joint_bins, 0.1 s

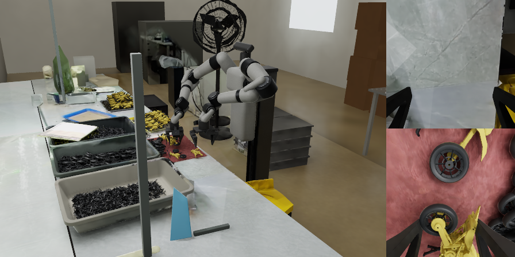R joints -47 44 -72 -114 3 67 -45, 368 -125 42, -1 0 -100, 98 -18 -1, 57. L joints -54 73 -74 -142 -6 57 -58, 298 176 141, -1 -2 -100, -100 1 1, 89. Camera 900 1706 829, -31 -89 -34, -94 33 0

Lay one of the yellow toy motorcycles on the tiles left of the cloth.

125 130 128 123 130 131 126 139 127 135 129 128 129 120 127 253
